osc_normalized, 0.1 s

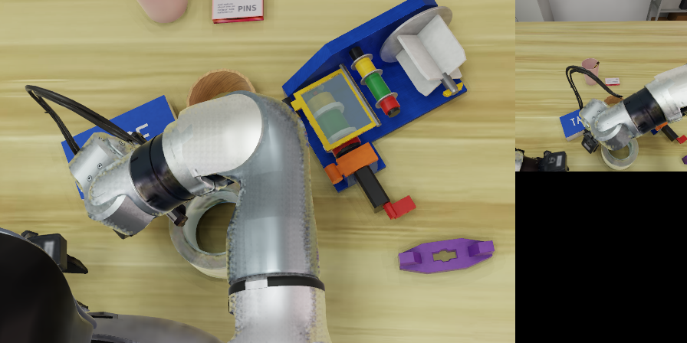R 233 5 88, 20 -19 -96, -68 -73 1, 17. L 114 119 85, -5 -57 -82, 96 20 -20, 39. Camera 1 -204 877, 30 15 -94, 6 -99 -14

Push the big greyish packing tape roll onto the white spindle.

[0.002, 0.001, -0.032, 0.001, -0.004, 0.002, 0.60, 0.000, 0.000, 0.000, 0.000, 0.000, 0.000, 0.05]
